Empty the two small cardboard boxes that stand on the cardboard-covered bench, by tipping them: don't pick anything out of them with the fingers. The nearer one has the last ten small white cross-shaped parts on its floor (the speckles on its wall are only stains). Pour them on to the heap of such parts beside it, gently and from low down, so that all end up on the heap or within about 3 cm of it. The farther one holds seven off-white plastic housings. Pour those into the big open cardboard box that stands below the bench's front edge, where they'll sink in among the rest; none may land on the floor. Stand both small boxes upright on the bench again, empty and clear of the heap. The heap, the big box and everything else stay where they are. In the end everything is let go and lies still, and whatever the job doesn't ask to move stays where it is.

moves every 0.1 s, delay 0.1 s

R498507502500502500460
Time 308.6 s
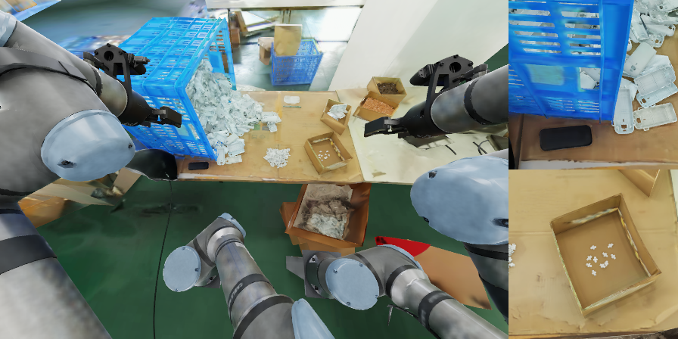C561 R589589326506588547599498490088 L431583336501587549600501495087

R495513504501503499460
R489532510502509498460
R484549515504515497490
R480570523507527495460
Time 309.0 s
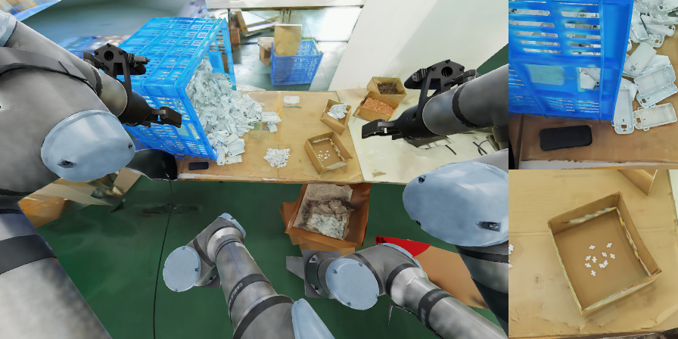C561 R588592327509588547599498487071 L431583336501587549600501495087

R477586528510537494472
R478597532513547492487
R480603534515555490488
R484603532517558489491
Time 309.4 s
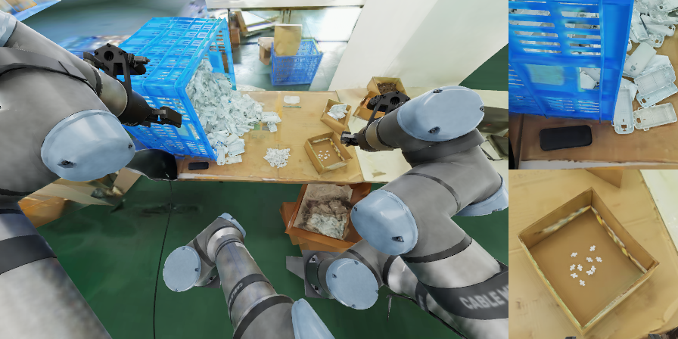C561 R583611333526584547591494459040 L431583336501587549600501495087

R489602530518561488500
R495595526517557488500
R501588522516554488500
R505572517513543490500
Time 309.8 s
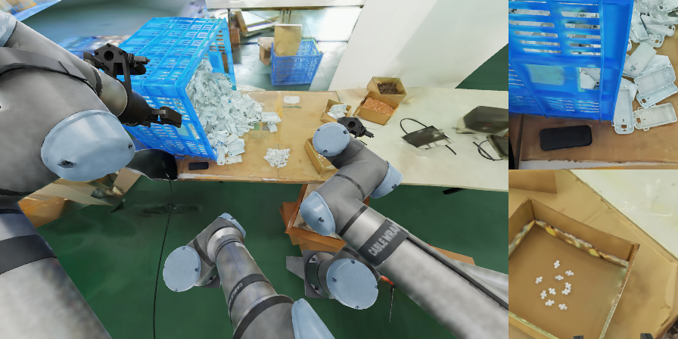C561 R580631339549578540568494427035 L431583336501587549600501495087

R507555512510531493500
R506535508506519495500
R504520504504511498500
R502511502502505499500
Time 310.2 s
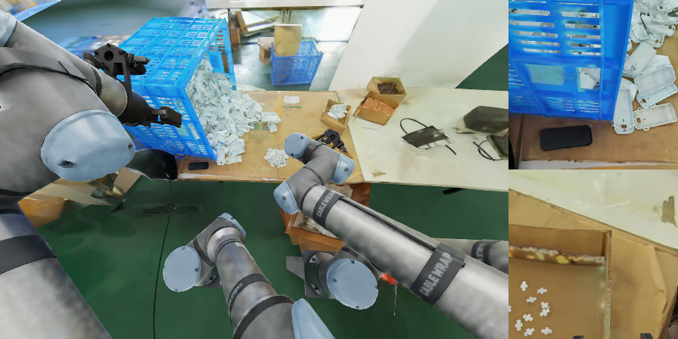C561 R581648343567569526538499407035 L431583336501587549600501495087

R501505501
R500502501
hold
hold
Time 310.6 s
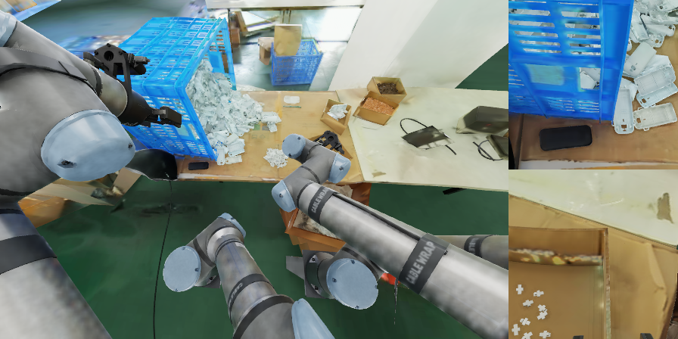C561 R582650344568569525535500406035 L431583336501587549600501495087

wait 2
R504507501
R508513502
R519530506500502500500
R529544509
R535553511500503499500
R538557512
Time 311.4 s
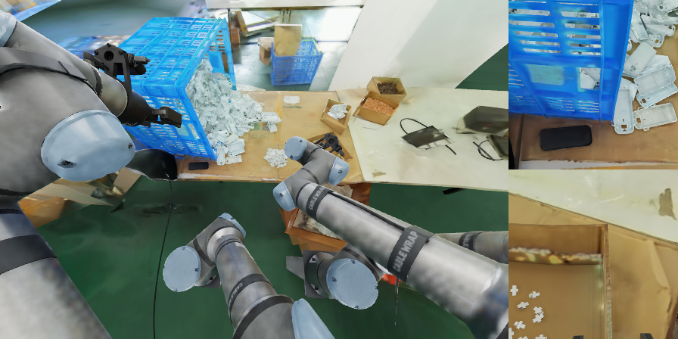C561 R585656345569568525534500406035 L431583336501587549600501495087

R535553511
R532547509
R524536507
R518527505
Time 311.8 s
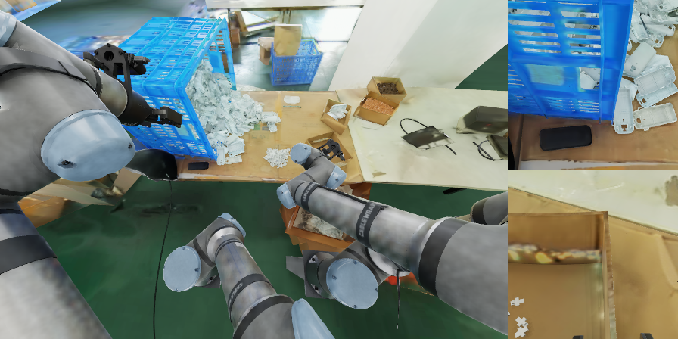C561 R594669348569568524532500405035 L431583336501587549600501495087

R512517503
R507510502
R504505501
R502502501
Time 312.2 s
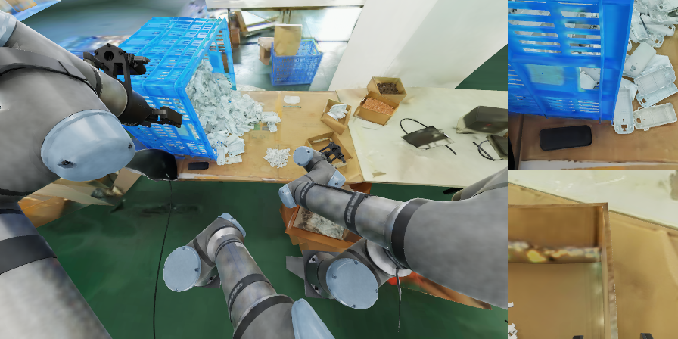C561 R597674349570568523532500405035 L431583336501587549600501495087

hold
hold
hold
hold
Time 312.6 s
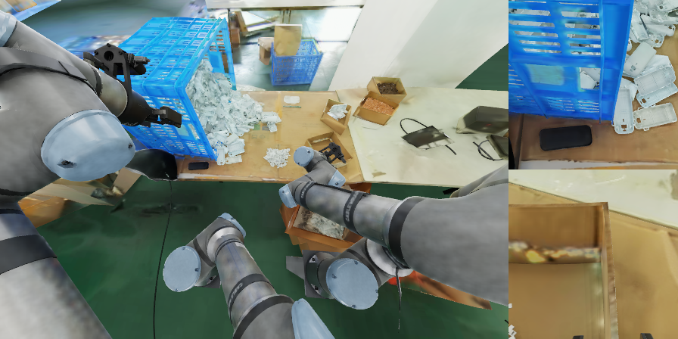C561 R598675349570568523532500405035 L431583336501587549600501495087

R499499500500500500465
R499499500500500500465
R499499500500500500465
hold
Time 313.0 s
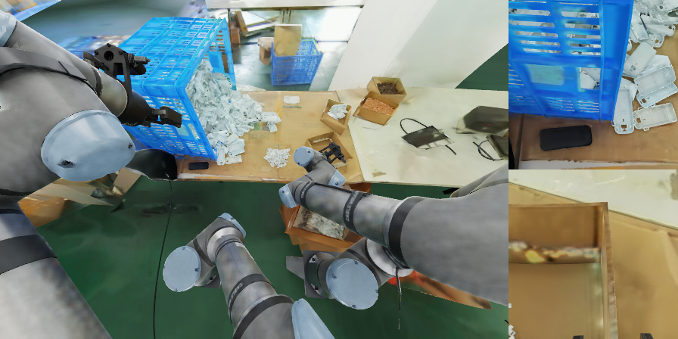C561 R598675349570568523532499405031 L431583336501587549600501495087

R499499500501500500474
R499499500501500500490
hold
hold
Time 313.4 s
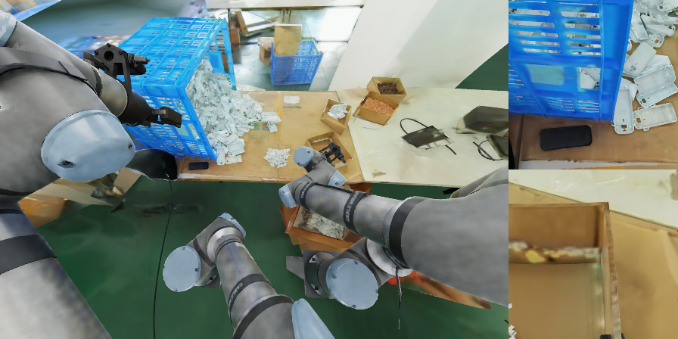C561 R598675349570568523532500405004 L431583336501587549600501495087

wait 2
R500494500
R500489500
R494474499499501501496
R487461499498503501496
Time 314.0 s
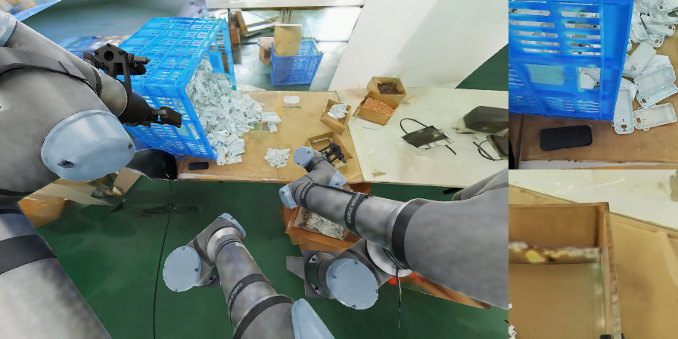C561 R598673349570568524532500405004 L431583336501587549600501495087

R470452498495507503496
R454447496491510505496
R439447496488513508496
R429449496485516509496
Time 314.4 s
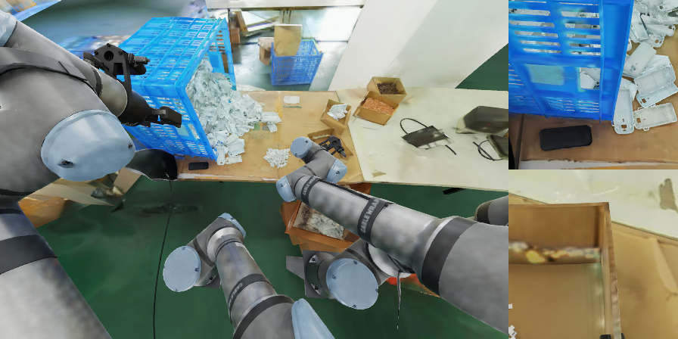C561 R591664349569570518528497404004 L431583336501587549600501495087

R423451497483517511496
R419452499482519513496
R418453502481519514496
R417453505480520516496
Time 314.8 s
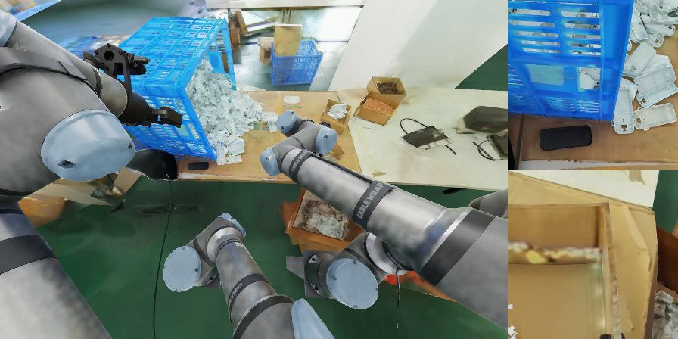C561 R574652348564577500516487402004 L431583336501587549600501495087

R418453509480521518496
R418453512480522519496
R419454516480523522496
R420454520480524524496
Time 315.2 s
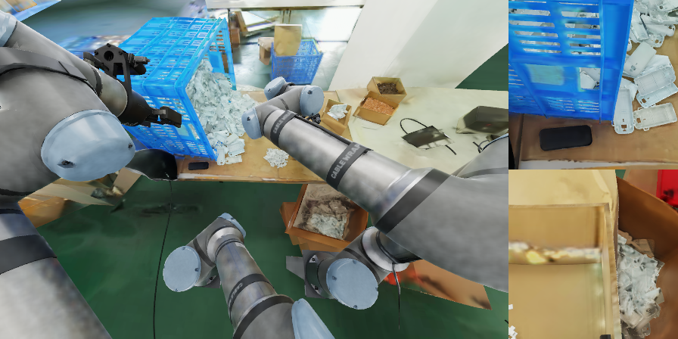C561 R554641350550583477502472404004 L431583336501587549600501495087

R424456523480525526496
R427457525481525528496
R434461526482525529496
R439464526483526530496
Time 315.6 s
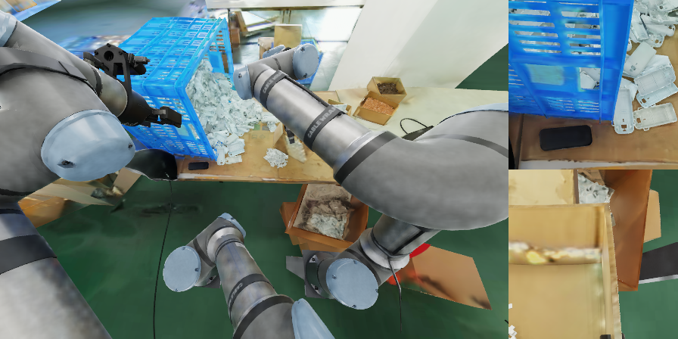C561 R535630355525586455491456411004 L431583336501587549600501495087

R447469525485526531496
R452472524487526532496
R459478521489526533496
R465482518491526534496
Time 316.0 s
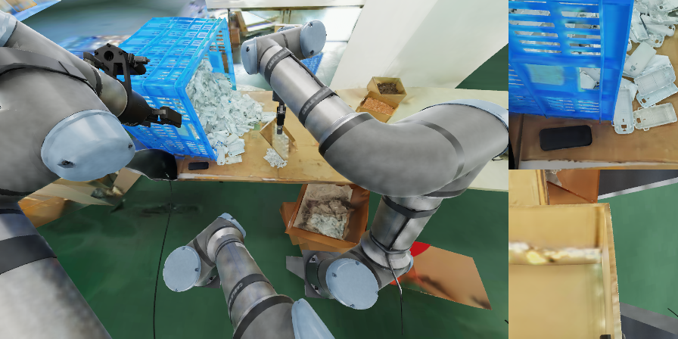C561 R522623361492581442485442420004 L431583336501587549600501495087

R471487513493525534496
R475492510494525534496
R481496504496522531496
R485498501498520528496
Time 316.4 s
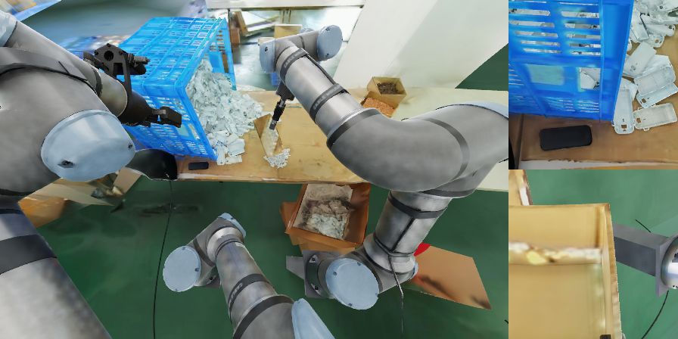C561 R514620364459570442487433427004 L431583336501587549600501495087

R490500499499516521496
R493501498500512516496
R496501498500508510496
R498500499500504506496
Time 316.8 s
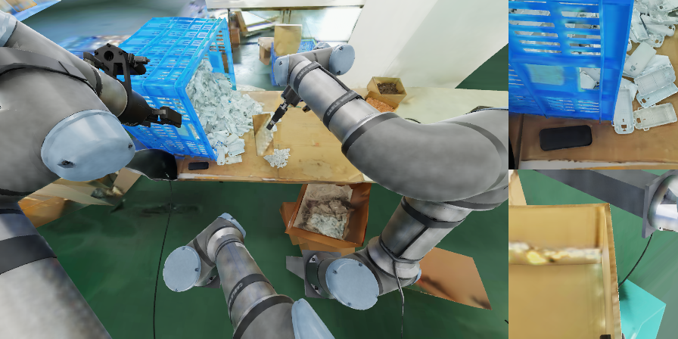C561 R511620364438560449490430430004 L431583336501587549600501495087

R499500499500502504496
hold
hold
hold
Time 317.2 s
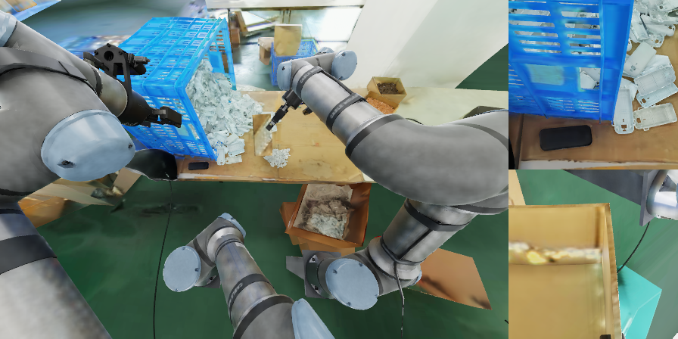C561 R510620364435557451491429430004 L431583336501587549600501495087

hold
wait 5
R505502500500500502496
R510503500500500504496
R524506499500500512496
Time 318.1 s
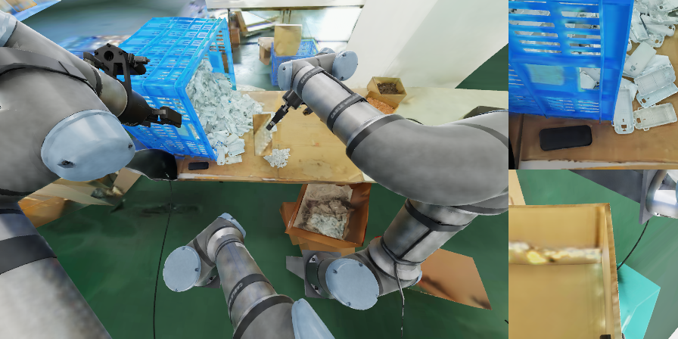C561 R511620364434557451492429430004 L431583336501587549600501495087

R536510499500500519496
R551515498501500527496
R562518497502501533496
R567522492504502536496
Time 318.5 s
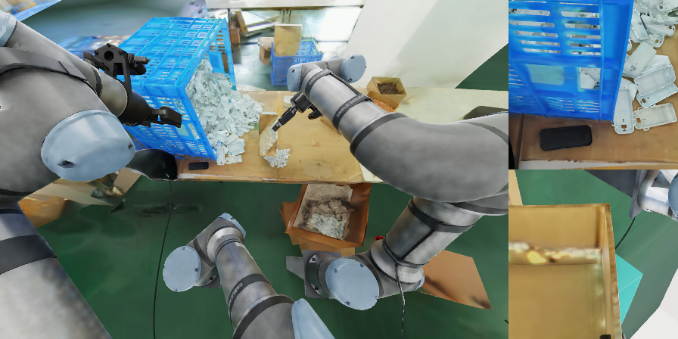C561 R517621363428549451499429430004 L431583336501587549600501495087

R569525488506503537496
R562526484508504535496
R555526482509504532496
R545524483509504527496
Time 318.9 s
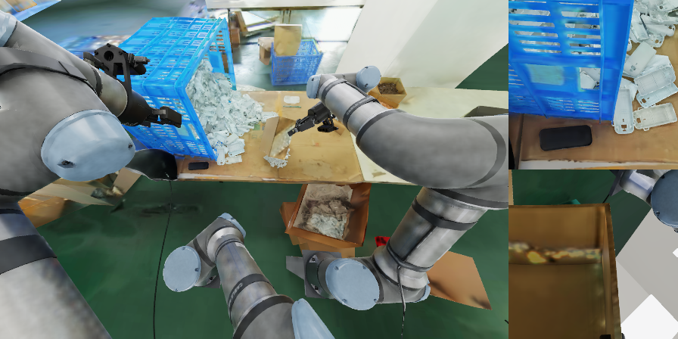C561 R533626361416528453519434427004 L431583336501587549600501495087

R537522484508504522496
R529520486507504518496
R524518487506504516496
R520517488505504514496
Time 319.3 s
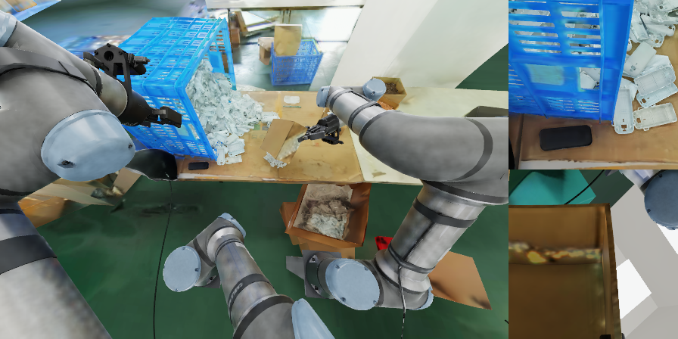C561 R544631357410511457531447421004 L431583336501587549600501495087

R518517489504503513496
R517517490504503512496
R516517491503503512496
R515517491503503512496
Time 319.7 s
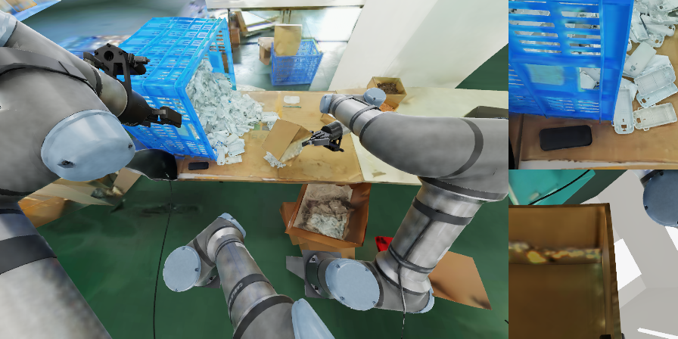C561 R549635354408503460534454418004 L431583336501587549600501495087

R515518491503503512496
R515518492503503512496
R515518492503503512496
R514518493502502512496
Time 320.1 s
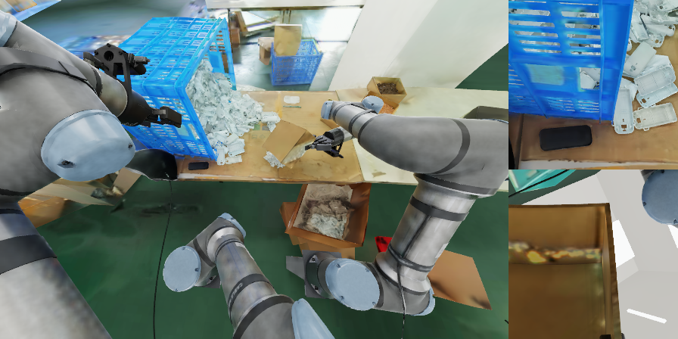C561 R552638352407496463536459416004 L431583336501587549600501495087

R514518494502502512496
R514518495502502512496
R514518496501501512496
R513517497501501511496
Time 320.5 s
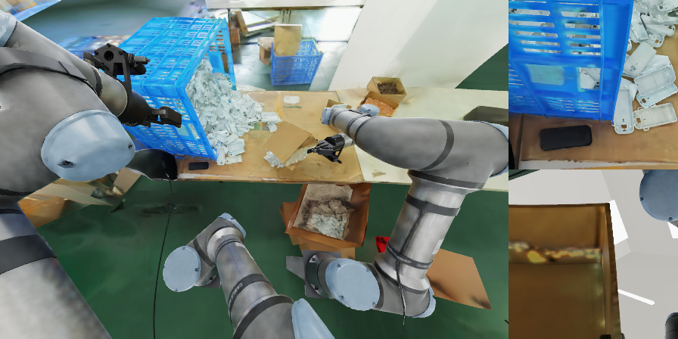C561 R555642351407487464538465414004 L431583336501587549600501495087

R511515498501501510496
R509512498500500508496
R507510499500500506496
R504507499500500504496
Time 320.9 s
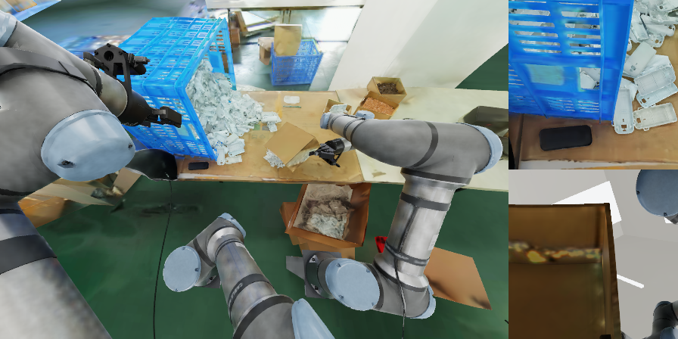C561 R558646350409479465540469414004 L431583336501587549600501495087

R503505500
R501503500
R501502500
hold
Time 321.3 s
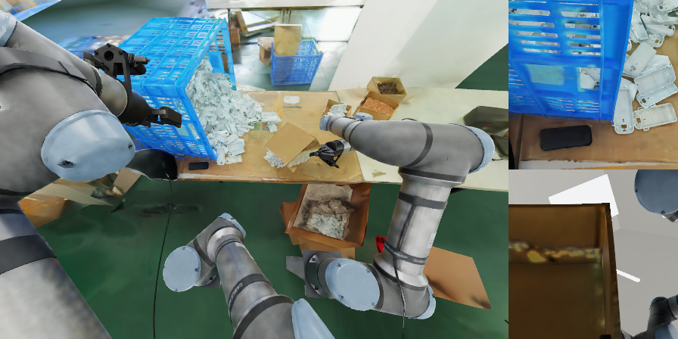C561 R559647350409477465541471414004 L431583336501587549600501495087

hold
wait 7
R496494500500500496496
R492489501500500492496
R482474504499499480496
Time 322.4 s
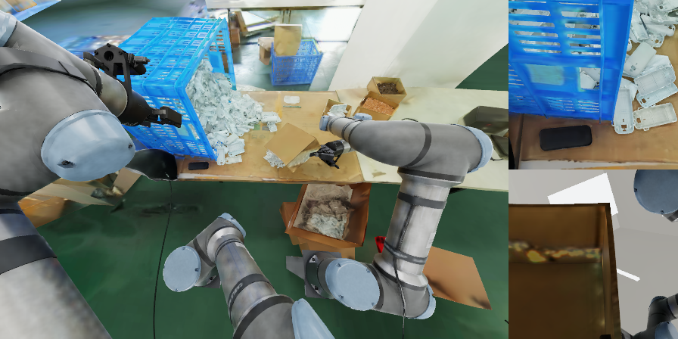C561 R559648350409477465541470414004 L431583336501587549600501495087

R474460507499497470496
R468450512500494460496
R473456512500495465496
R470452516501493459496
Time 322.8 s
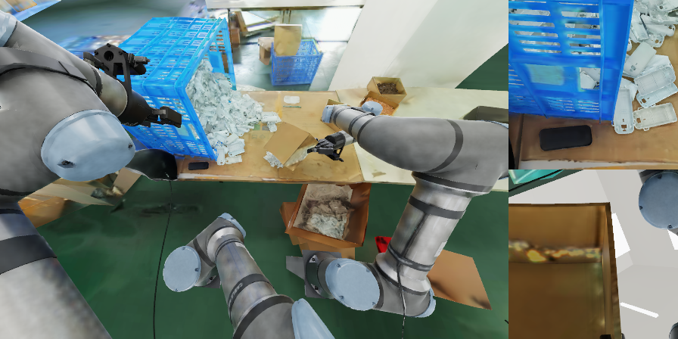C561 R554641351408496462536461415004 L431583336501587549600501495087

R470456517503491454496
R468457518504488447496
R470464516506486442496
R472470514509485440496
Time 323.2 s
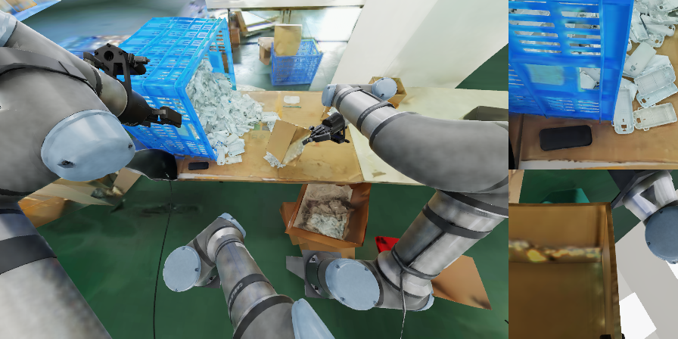C561 R547631354416529454528450418004 L431583336501587549600501495087

R479476509512483439496
R485480504515482440496
R496490498518481441496
R505498493520479442496
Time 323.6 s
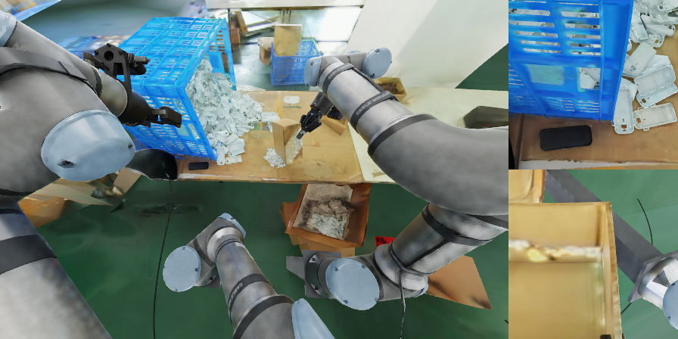C561 R541625356449568447514445417004 L431583336501587549600501495087

R520512488523478444496
R532523484525477445496
R550538482528476447496
R563548481530475448496
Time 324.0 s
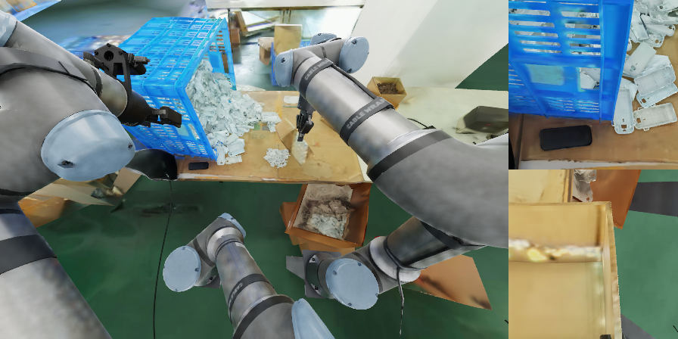C561 R545628353497589455506455411004 L431583336501587549600501495087

R577557483531475452496
R586562486532476456496
R592564491531477461496
R595564495530478465496
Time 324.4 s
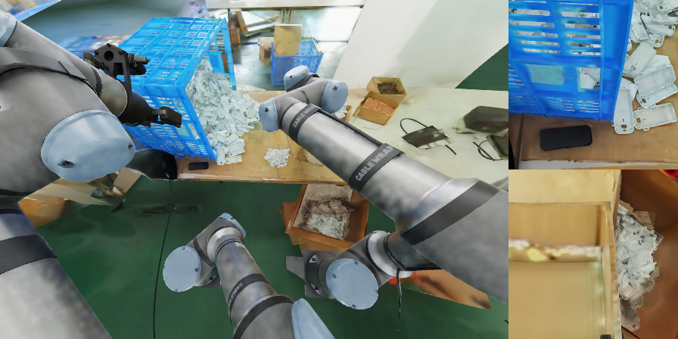C561 R562641348542589482511475404004 L431583336501587549600501495087

R592560499527480471496
R588556501524482476496
R575552502519485482496
R563550502514488487496
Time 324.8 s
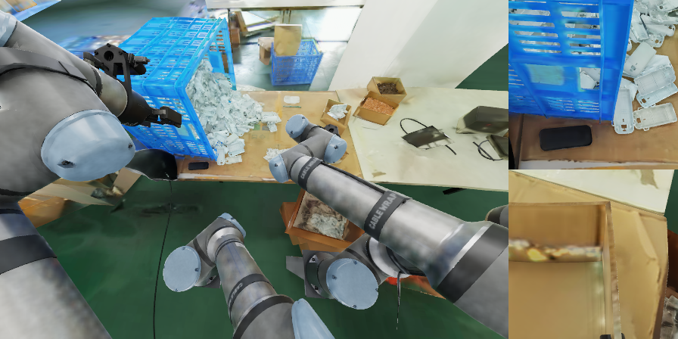C561 R584657348564576510524493403004 L431583336501587549600501495087

R543547501509492492496
R527545500505495495496
R515536499503497498496
R508528499
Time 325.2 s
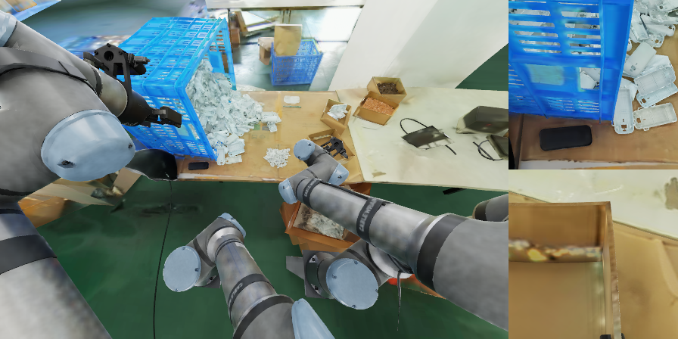C561 R596668349569569522531499405004 L431583336501587549600501495087

R504518499
R502511499
R501506499
R501503499
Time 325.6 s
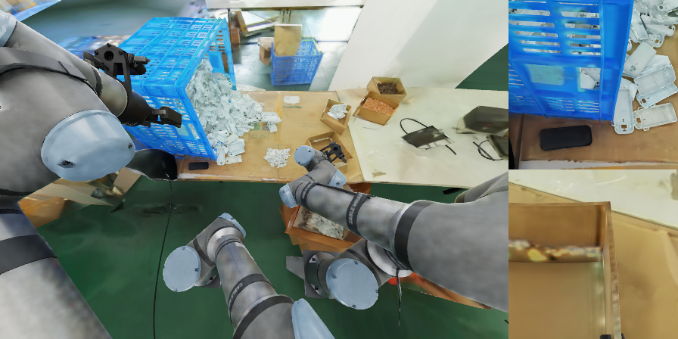C561 R597674349569569524532500405004 L431583336501587549600501495087

hold
hold
hold
hold
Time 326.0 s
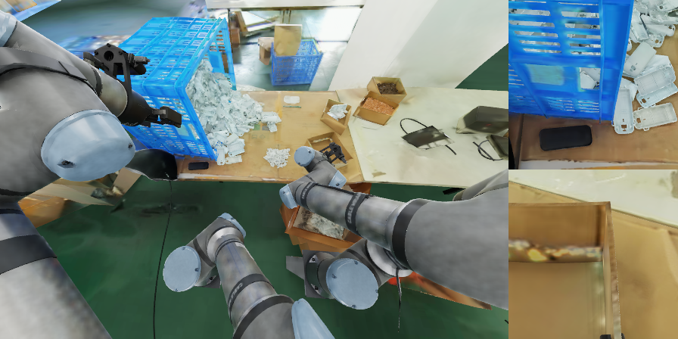C561 R597674349569569524533500405004 L431583336501587549600501495087

R500500500500501500531
R500500500500501500531
R500499500500501500531
R499499501500500500531
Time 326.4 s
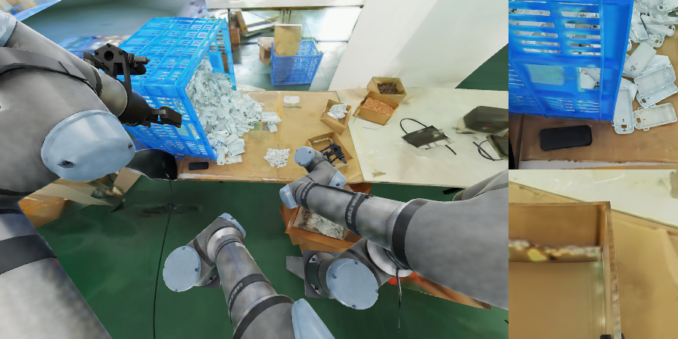C561 R598674348569569524532500405004 L431583336501587549600501495087

R499499501500500500525
R499499501500500500508
hold
hold
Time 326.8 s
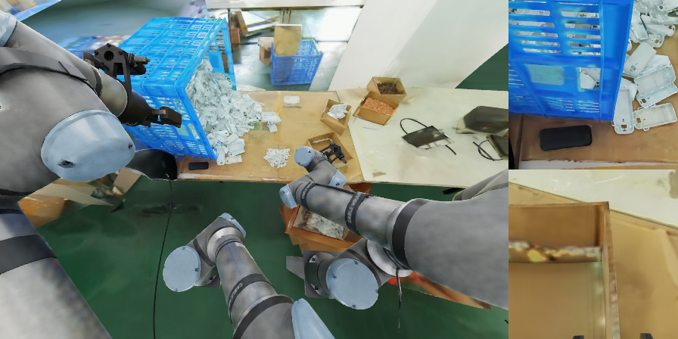C561 R598674348569568523532500405035 L431583336501587549600501495087

R496494500
R492488499
R488470504
R484453509
R493441529500497500500
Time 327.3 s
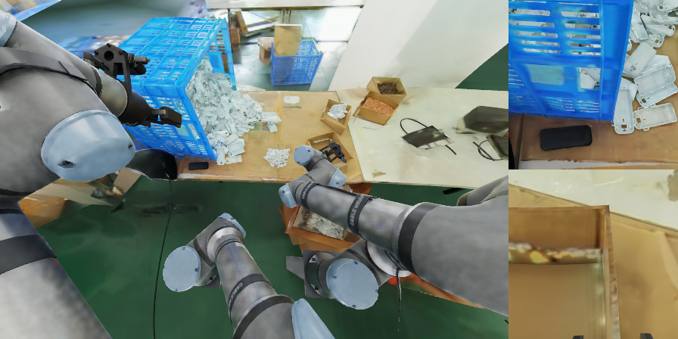C561 R596672349569568523532500405035 L431583336501587549600501495087

R504434546500494501500
R520438564500489501500
R534444577499484501500
R544454585499480502500
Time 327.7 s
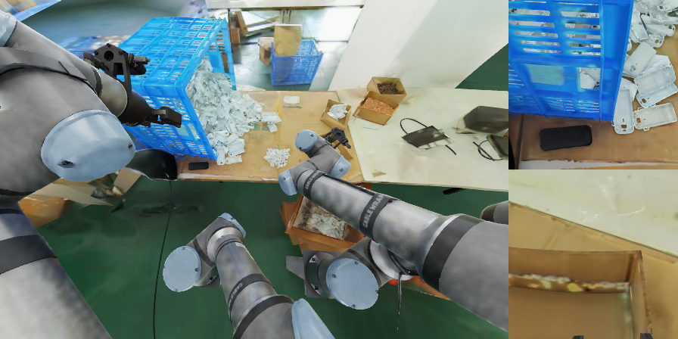C561 R596658358568569526536500407035 L431583336501587549600501495087

R552463590499476502500
R557472592498473502500
R561479593499470502500
R562486592499468502500
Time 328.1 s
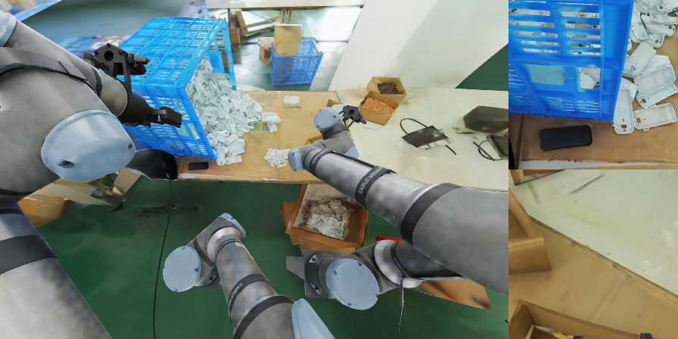C561 R606649376561571535550499413035 L431583336501587549600501495087

R563492590499466502500
R557499581499467502500
R552505572499469501500
R539510553499474501500
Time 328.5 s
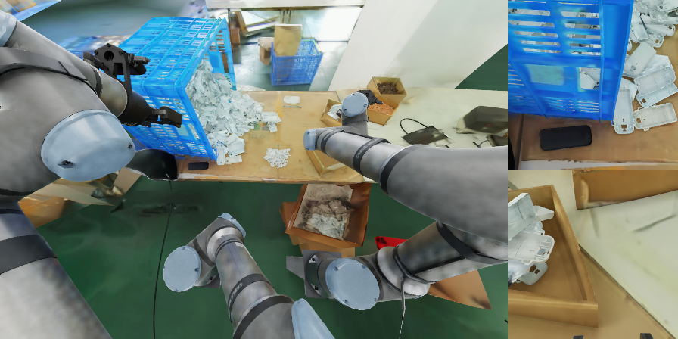C561 R622647400547573550573500432035 L431583336501587549600501495087

R528513538499479501500
R517511523500486501500
R509508513500491500500
R504504507500495500500
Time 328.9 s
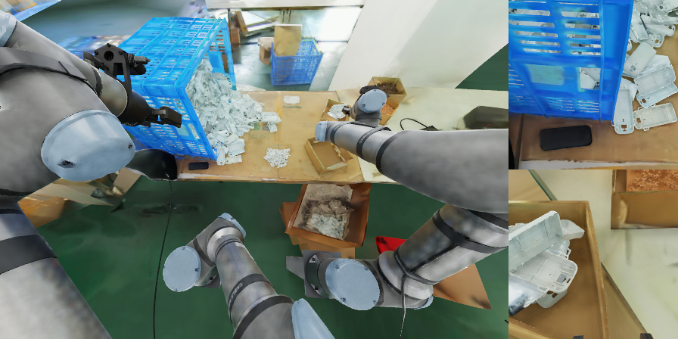C561 R629649410536574557585500447035 L431583336501587549600501495087

R502502504
R501501502
hold
hold
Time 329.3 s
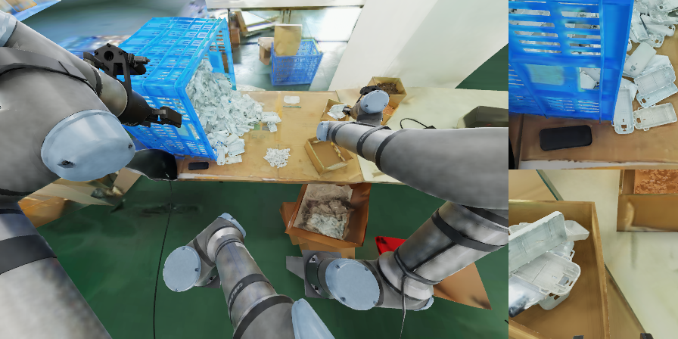C561 R630650412534574558586500449035 L431583336501587549600501495087

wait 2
R502504504
R505508507
R511520516
R517532523500498500500
R520543530
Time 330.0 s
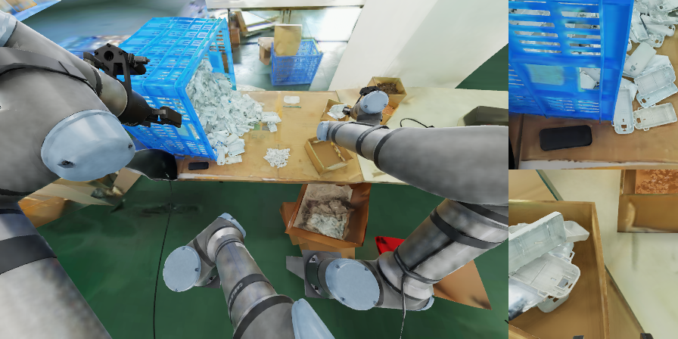C561 R631652413534574558586500450035 L431583336501587549600501495087

R522551533500496501500
R521552532500497501500
R519551530500497501500
R515545526
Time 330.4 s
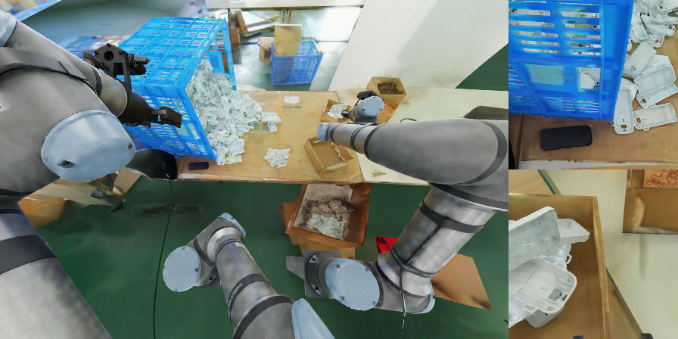C561 R636663421532574559588500452035 L431583336501587549600501495087

R513539522
R509530516
R507522512
R504514507
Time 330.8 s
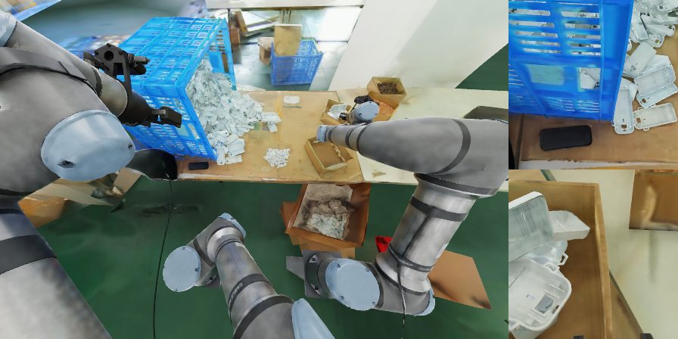C561 R639672426531574559588500453035 L431583336501587549600501495087

R502509504
R501505502
R500502501
hold
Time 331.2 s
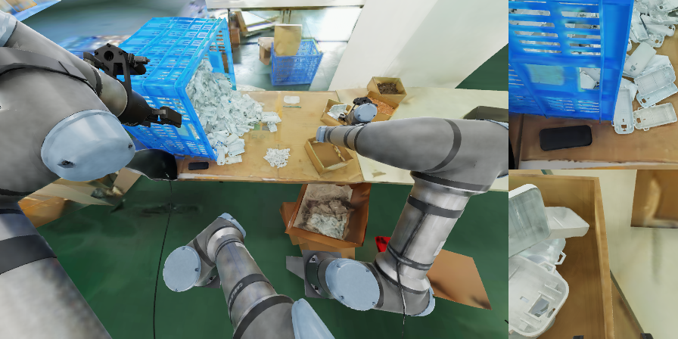C561 R640676428531574559588501453035 L431583336501587549600501495087

hold
hold
R500500500500500500465
R500500500500500500465
R500500500500500500465
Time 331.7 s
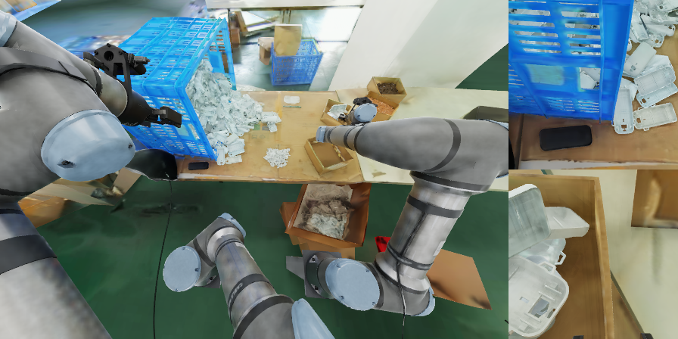C561 R640676428531574559588501453035 L431583336501587549600501495087

hold
R500500500500500500474
R500500500500500500490
hold
